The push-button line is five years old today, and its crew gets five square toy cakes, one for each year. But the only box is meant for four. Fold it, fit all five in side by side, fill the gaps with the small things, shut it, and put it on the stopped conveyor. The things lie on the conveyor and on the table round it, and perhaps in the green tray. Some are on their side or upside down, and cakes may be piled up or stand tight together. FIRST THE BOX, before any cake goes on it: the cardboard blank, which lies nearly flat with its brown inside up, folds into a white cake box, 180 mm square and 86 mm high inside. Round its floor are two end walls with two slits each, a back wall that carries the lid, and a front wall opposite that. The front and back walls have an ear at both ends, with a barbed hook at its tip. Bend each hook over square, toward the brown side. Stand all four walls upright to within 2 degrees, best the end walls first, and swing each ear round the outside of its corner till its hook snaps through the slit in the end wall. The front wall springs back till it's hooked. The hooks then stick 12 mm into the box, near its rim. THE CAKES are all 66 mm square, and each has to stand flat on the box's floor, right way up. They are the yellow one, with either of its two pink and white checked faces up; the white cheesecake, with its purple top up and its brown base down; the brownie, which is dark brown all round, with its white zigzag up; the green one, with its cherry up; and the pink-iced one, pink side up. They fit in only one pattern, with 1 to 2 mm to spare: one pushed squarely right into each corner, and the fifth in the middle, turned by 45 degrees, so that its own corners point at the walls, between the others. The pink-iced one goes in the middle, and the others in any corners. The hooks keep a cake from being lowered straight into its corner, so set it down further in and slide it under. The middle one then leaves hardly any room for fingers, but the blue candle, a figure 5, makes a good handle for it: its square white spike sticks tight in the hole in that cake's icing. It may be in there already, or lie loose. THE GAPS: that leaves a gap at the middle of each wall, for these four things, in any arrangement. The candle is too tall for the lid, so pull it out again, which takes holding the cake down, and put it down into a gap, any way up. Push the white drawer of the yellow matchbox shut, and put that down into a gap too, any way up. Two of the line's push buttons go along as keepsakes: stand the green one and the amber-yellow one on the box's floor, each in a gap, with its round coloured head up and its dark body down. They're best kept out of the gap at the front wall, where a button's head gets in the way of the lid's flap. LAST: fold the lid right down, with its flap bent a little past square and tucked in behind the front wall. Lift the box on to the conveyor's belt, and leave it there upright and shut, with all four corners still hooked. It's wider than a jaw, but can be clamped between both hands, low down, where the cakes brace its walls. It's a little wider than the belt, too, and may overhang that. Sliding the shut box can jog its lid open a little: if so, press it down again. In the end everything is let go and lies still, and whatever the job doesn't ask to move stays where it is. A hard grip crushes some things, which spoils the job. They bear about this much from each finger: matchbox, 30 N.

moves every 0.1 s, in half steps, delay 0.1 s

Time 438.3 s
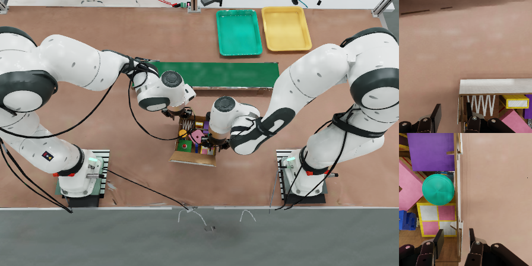C571 R517763324498598482599501489039e599615336 L472761360499600501599501490039e391617332

R506508490 L520522499
R506508490 L520522499
R506508490 L518522499
R506506494 L516516499
R504504498 L512510500
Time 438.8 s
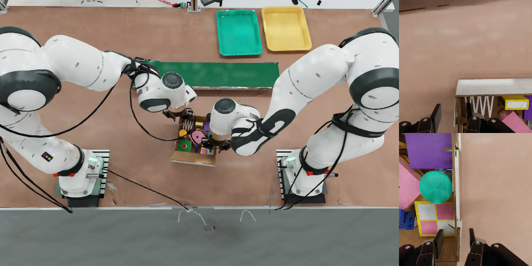C571 R517764322498599483599501489039e599615336 L474764360499600500599501489039e392618333

L506502502
L502496504
L498494502
L496494500
L494494500
